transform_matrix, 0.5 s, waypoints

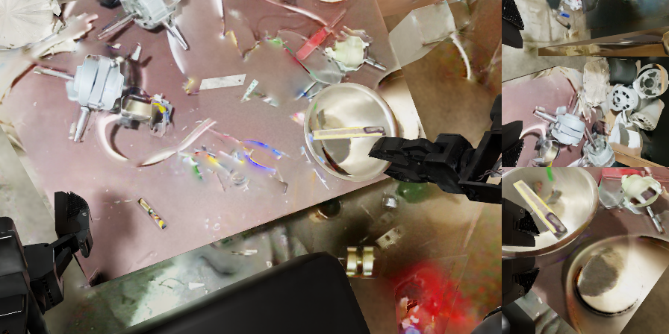R 247 -329 60, 39 26 -88, -74 -49 -47, 12. L 362 218 169, 78 -14 -61, -16 -99 2, 82. Camera 209 140 863, 12 -29 -95, -38 -90 23
right matrix: 0.553 -0.735 0.392 0.247 -0.833 -0.489 0.258 -0.329 0.002 -0.469 -0.883 0.060; gripper: 0.012
left matrix: 0.608 -0.158 0.778 0.362 -0.081 -0.987 -0.137 0.218 0.790 0.021 -0.613 0.169; gripper: 0.082

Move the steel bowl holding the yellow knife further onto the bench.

right matrix: 0.545 -0.741 0.392 0.244 -0.838 -0.482 0.254 -0.218 0.001 -0.468 -0.884 0.052; gripper: 0.000
